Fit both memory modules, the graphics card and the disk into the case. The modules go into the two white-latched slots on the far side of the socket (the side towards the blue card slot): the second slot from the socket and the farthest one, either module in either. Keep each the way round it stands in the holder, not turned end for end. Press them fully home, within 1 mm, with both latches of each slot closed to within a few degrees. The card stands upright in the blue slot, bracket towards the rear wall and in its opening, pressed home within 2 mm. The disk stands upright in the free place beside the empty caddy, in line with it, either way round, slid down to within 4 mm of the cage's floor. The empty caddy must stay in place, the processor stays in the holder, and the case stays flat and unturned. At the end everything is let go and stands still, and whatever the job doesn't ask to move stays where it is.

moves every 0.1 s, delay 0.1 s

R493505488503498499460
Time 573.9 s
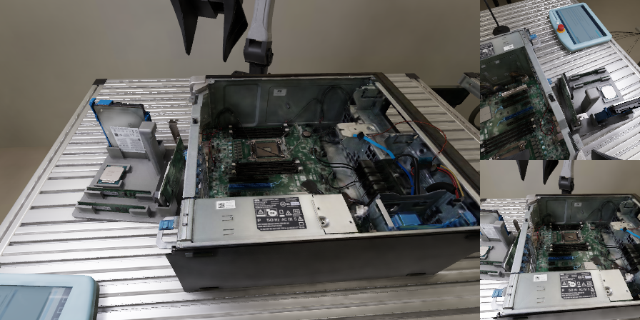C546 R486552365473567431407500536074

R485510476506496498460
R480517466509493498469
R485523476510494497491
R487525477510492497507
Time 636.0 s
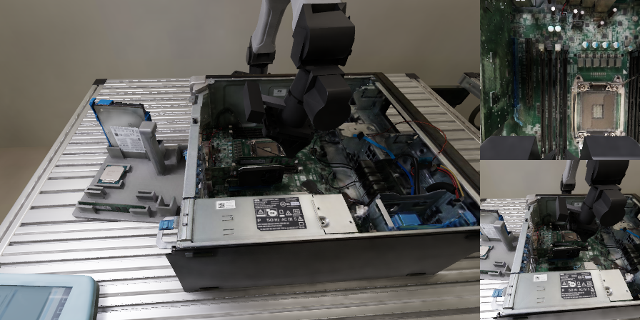C546 R531599348473596502493496600015

R490479496499500501500
R480483496
R467490495498500505500
R456493497498500509500
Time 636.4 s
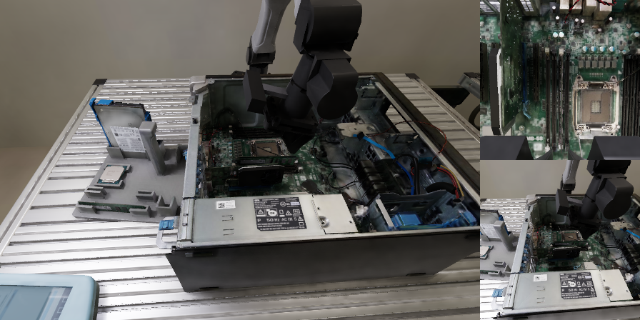C546 R530594347473596501493497600018

R451494497498499513500
R453494498498499513500
R462494499498498511500
R466495501499499510500
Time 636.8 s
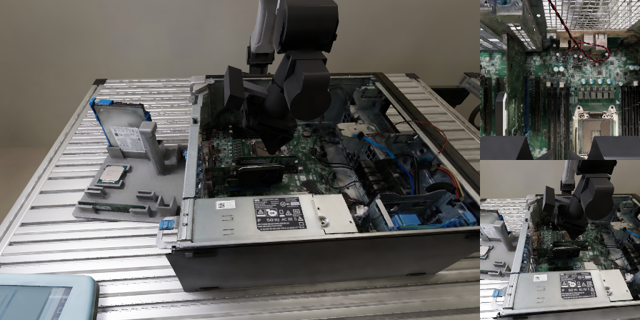C546 R518594345464593501494497600018

R470496503500499509500
R473497503500499508500
R476498503500499506500
R479500504500499505500
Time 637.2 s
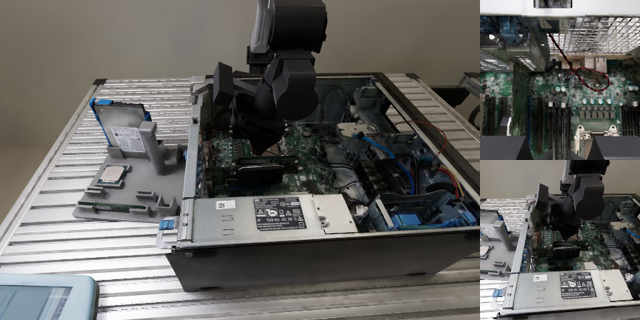C546 R511594344457590500494497600018

R482503505500499503500
R484504507
R485504508
R485503507
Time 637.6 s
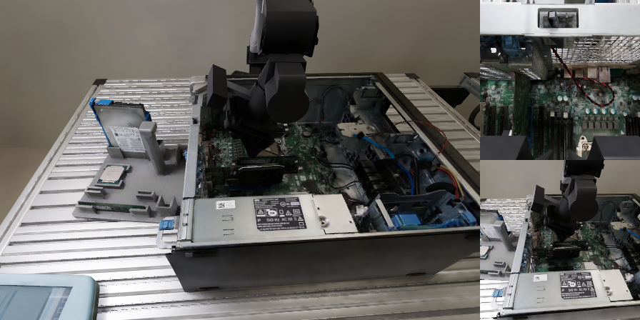C546 R508595344456590499493498600018

R485502506
R487501507
R490500507
R491499507
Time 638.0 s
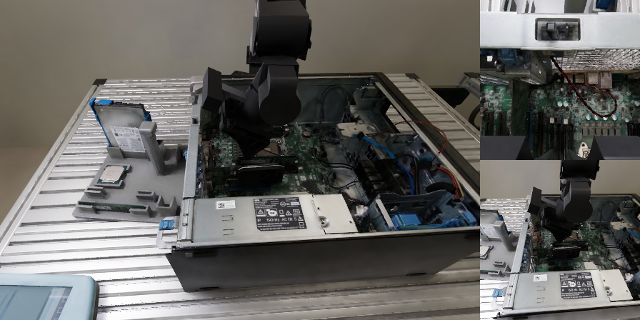C546 R506596344456590499493498600018

R492499507
R492499507
R492499507
R493497505
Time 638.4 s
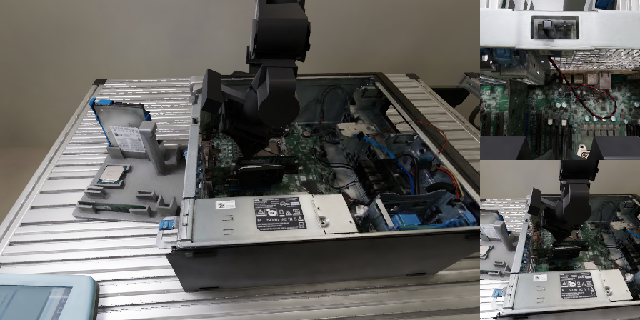C546 R506597345456590500493496600018

R495494502
R498493500
R499494499
R500497500
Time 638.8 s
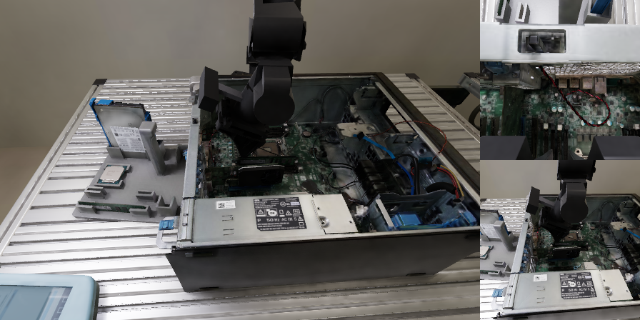C546 R504596346455589499493497600018

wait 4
R499502499
R498503499
R497505499500501500500
R497507500
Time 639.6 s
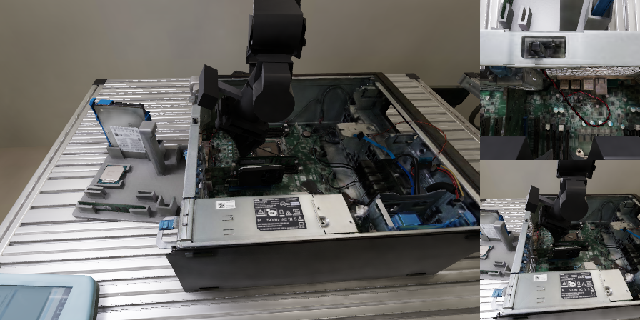C546 R504596345455589499493498600018

R499508501
R500509501
R500510501
R500510501
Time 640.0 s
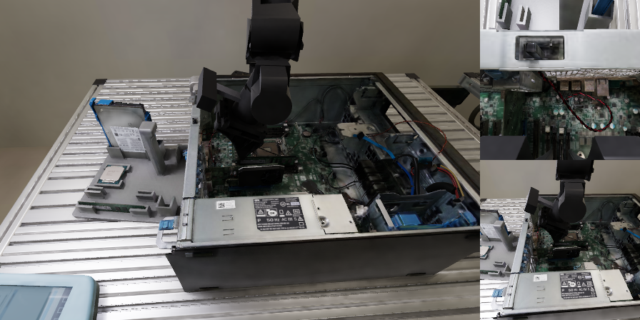C546 R504597345455589498493499600018

R500509501
R500507501
R500506501
R500506501
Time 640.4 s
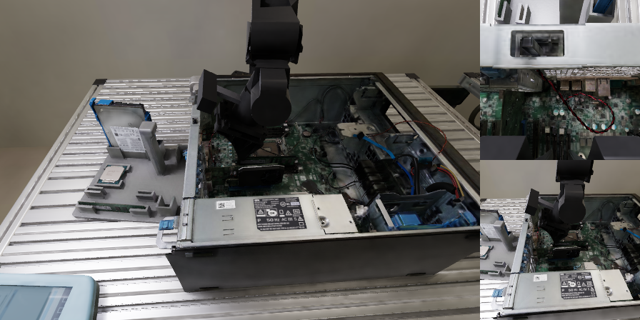C546 R504598345455589498493499600018

R500506501
R500506501
R500506501
R500506501
R500505501
R500505501
R500505501
R500505501
R500504500
R500503500
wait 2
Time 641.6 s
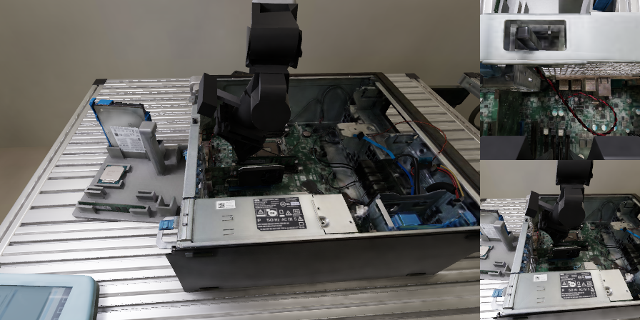C546 R504600345455589499493497600018

R500499499499500500482
R500499499499500500482
hold
hold
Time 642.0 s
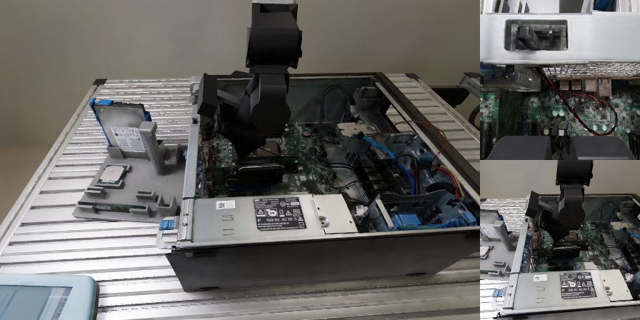C546 R504600345455589499493497600000

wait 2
R500502501
R500504501
R500508502
R500511503
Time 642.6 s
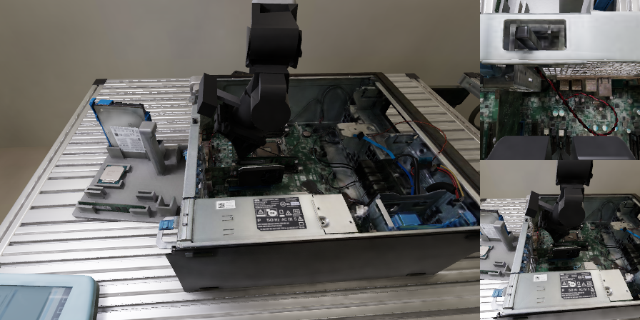C546 R503600345455589499493498600000

R500514505
R500518506
R500519507
R501520508
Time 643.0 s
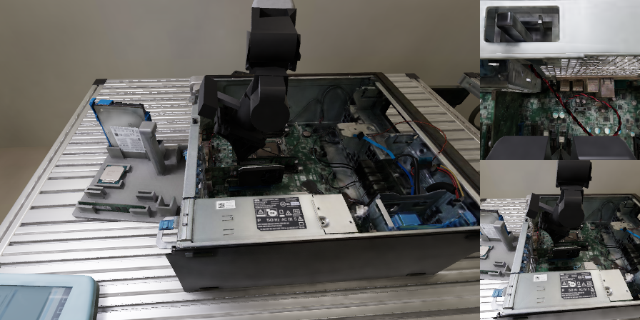C546 R503602345454589497493500600000

R501524509504500499500
R501528511505501499500
R501528511506501499500
R501528511506501499500
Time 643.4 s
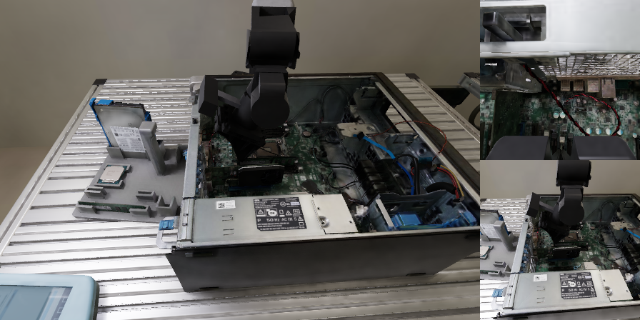C546 R503602345454589493493504600000

R501528511507501499500
R501528511507501499500
R501521508507501499500
R501513506507501499500
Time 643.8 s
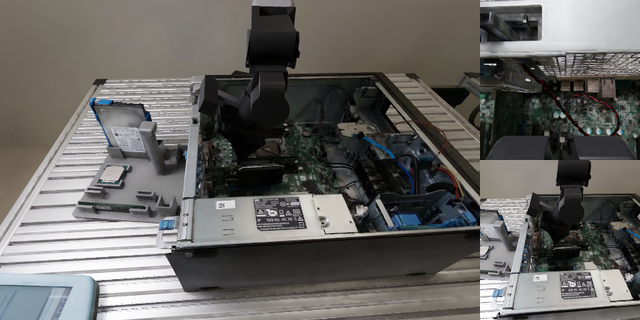C546 R503602345454589493493504600000

R501507504507501499500
R501500501507501499500
R501500499505501499514
R501501499503500499512
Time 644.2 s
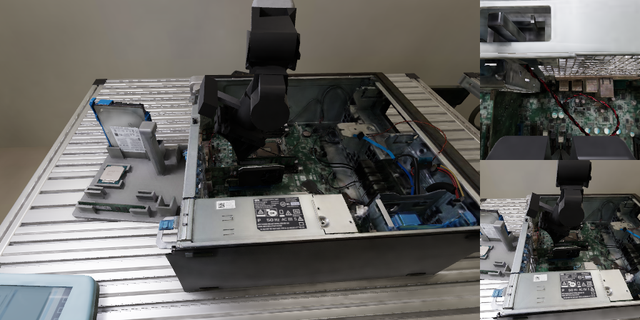C546 R503602346454589497493500600001

R501501499501500499511
R501499497
R501497498
R501498498
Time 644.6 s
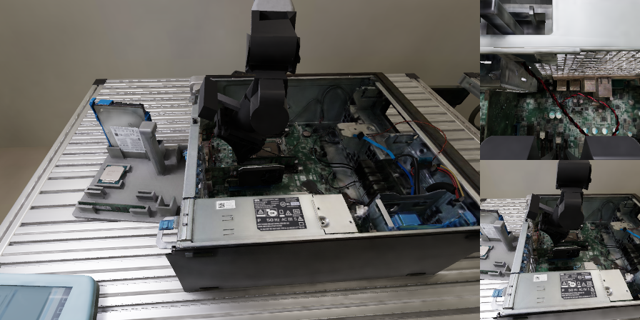C546 R503602346454589499493498600011

R501497497
R501491496
R502485495
R502478494498500499505
R502474495498500499505
R502480495
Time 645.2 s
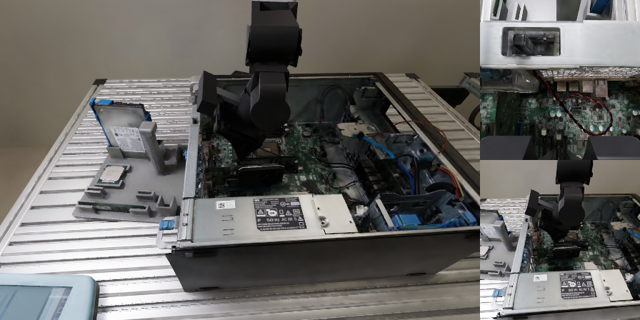C546 R503598346454589500493496600015

R501487495
R501493497
R502494498
R502494498
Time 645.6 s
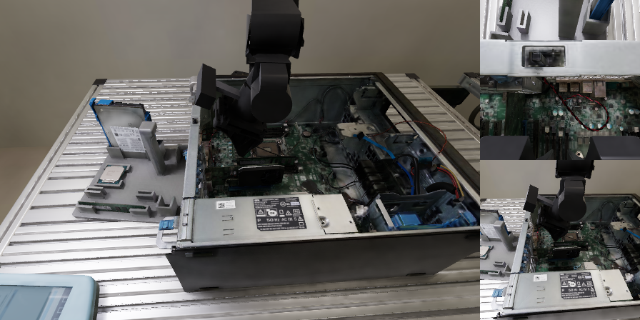C546 R503596345454589500494497600016

R502494498
R501495498
R501495499
R501496499
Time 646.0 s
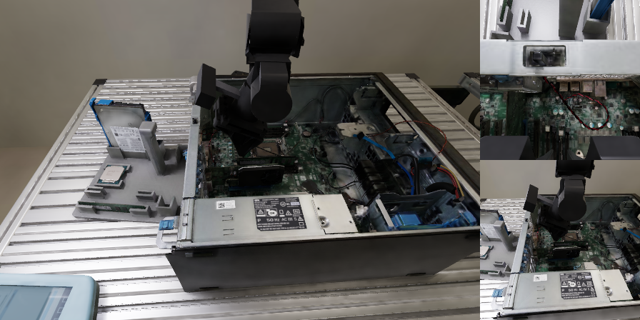C546 R503595345455589500494497600016

R501496499
R500496499
R500496499
R500496499
R500496500
R500496500
R500497500
R500497500
hold
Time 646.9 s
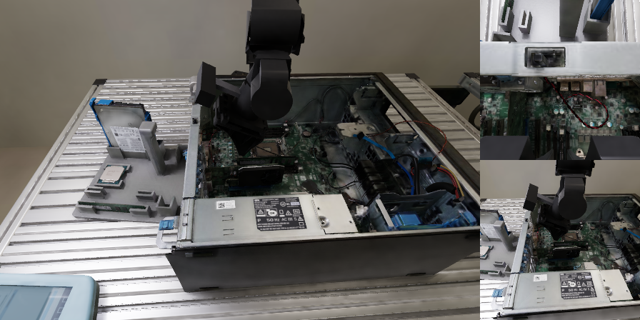C546 R503594345455589499493498600016

hold
hold
R494478498494499502500
R489456495487497505500
R482438494483496507500
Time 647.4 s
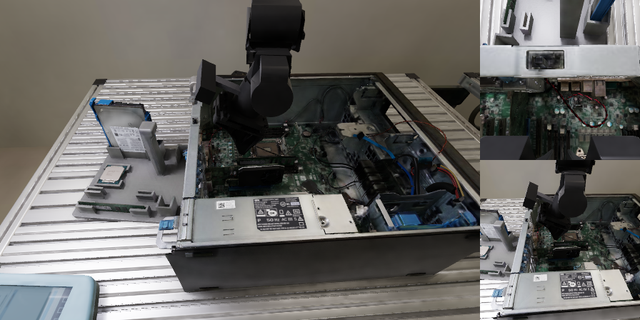C546 R503591345455589496493501600016

R476432494481496509500
R467441493485497510500
R461449490487497511500
R457468487492499510500
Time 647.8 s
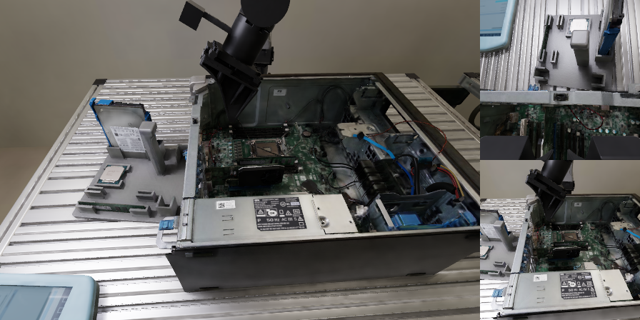C546 R497569342450583475491524597016

R455483487497500508500
R456494486499500507500
R457508483502501506500
R459525481506501504500
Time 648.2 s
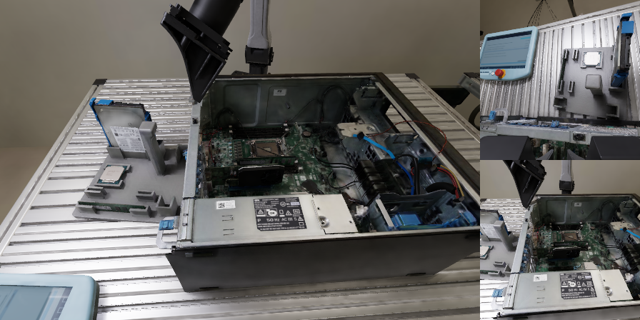C546 R481556337443575466491536593016

R460537479509501503500
R472534485508500502500
R475535485508501501500
R474535482507502500500
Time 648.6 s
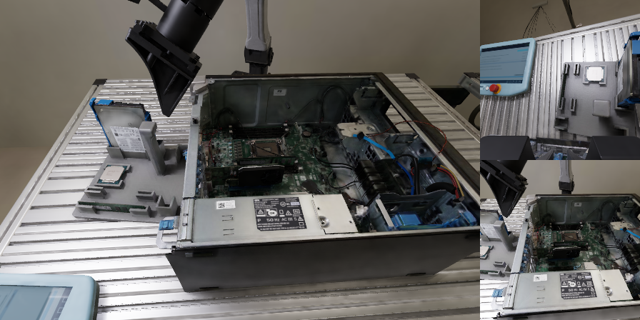C546 R472562333441575470493532594016

R468541478507503500500
R475540486508502500500
R476543487508502500500
R475542483507502500500
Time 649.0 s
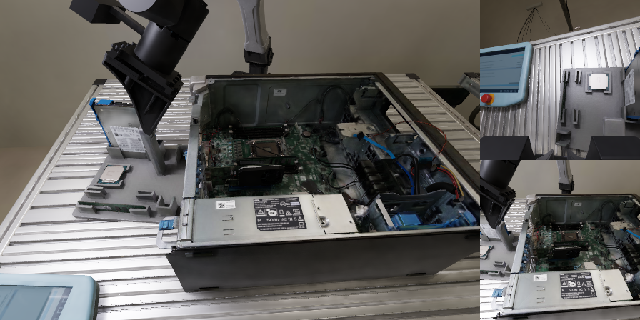C546 R463569328440576475496529596016

R471545480507503500500
R477543488508502500500
R478547491509503499500
R477548490509503499500
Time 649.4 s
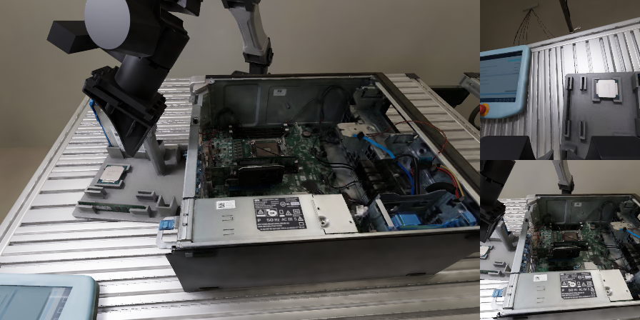C546 R456576323440577478500527596016

R473549487508504500500
R478548493508503500500
R481547497508503500500
R484542498507503500500
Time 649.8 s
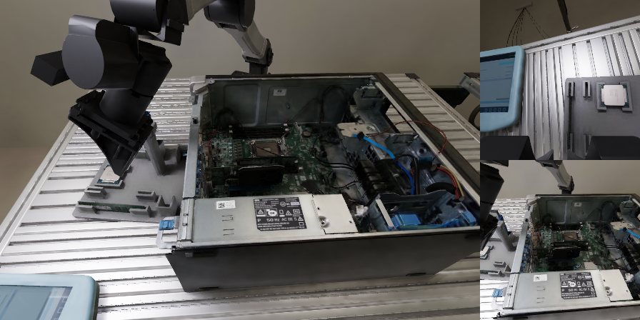C546 R450584319440578482503525597016

R484539497506503501500
R486539499507503500500
R487539501508503500500
R489538501507502500500
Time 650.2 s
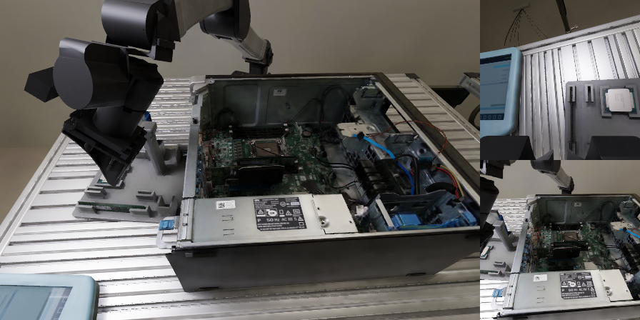C546 R447587317439578483504524597016

R490536502506502500500
R490535502506502500500
R489536501506502500500
R490537501507502500500
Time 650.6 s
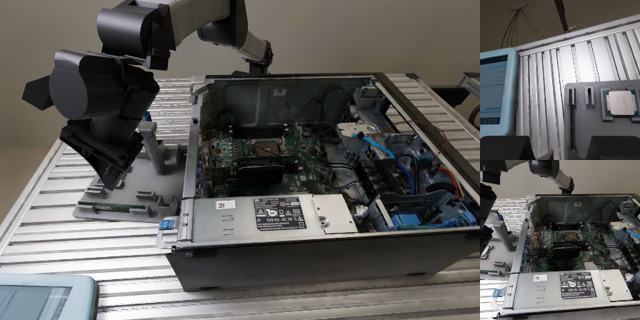C546 R445589316439577484505525597016

R492536503507502500500
R494533503506502500500
R495529504506501500500
R495528504506501500500
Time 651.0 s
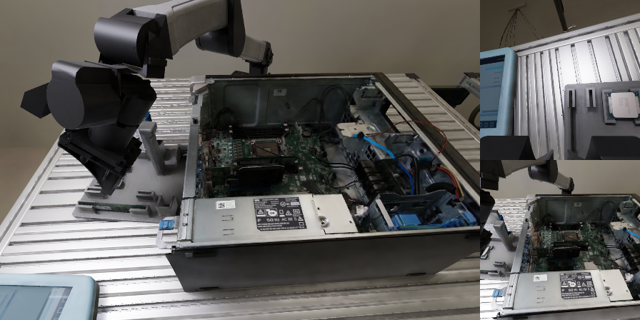C546 R445591316439578485506523597016

R495528504506501500500
R495528503506501500500
R496526503505501500500
R498517503504501500500
R499507503
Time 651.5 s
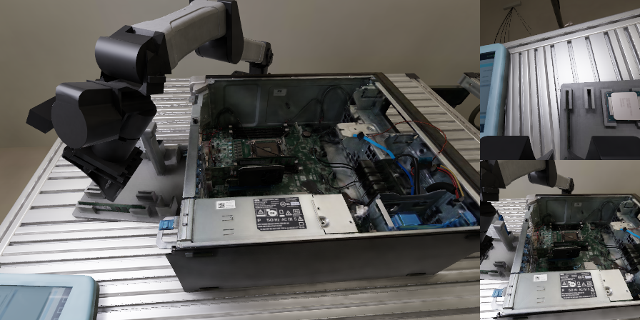C546 R443597317439578488506520598016

R500503502
hold
hold
hold
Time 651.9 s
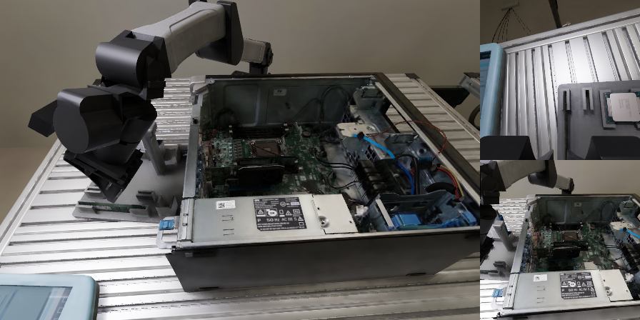C546 R443598317438578490507518598016

R501503500
R501507501
R501510501
R502508503
R500495499
R499491498496500501500
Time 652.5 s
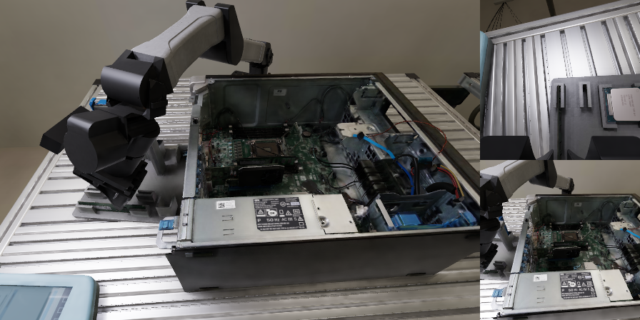C546 R443607318439579493507514599016

R499487498496500501500
R499483498495500501500
R499480497495500501500
R499483498495500501500
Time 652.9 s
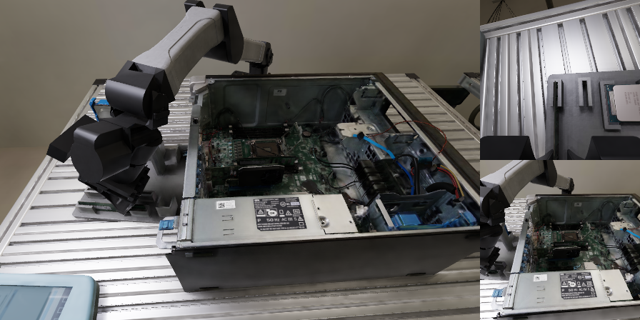C546 R443610318440579493507514599016

R499486497495500501500
R499486498496500501500
R499486498496500501500
R499486498497500500500
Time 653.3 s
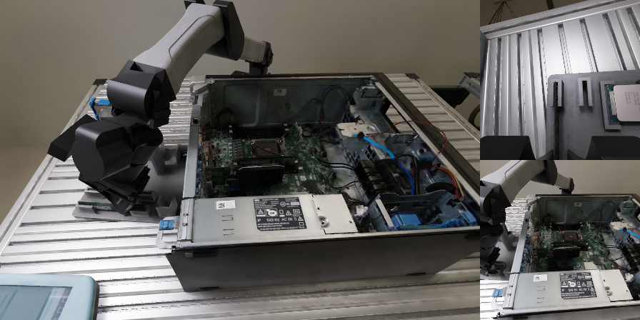C546 R443610318439579492507515599016

R499486498497500500500
R499486497496500501500
R499486497496500501500
R499487498497500500500
